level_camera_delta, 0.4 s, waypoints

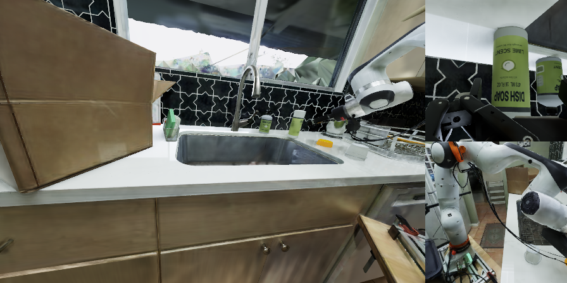R 599 105 781, -44 59 68, -84 0 -55, 88. Camera 460, 3 33 94, 100 -10 0

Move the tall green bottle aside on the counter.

R459500566500500501500
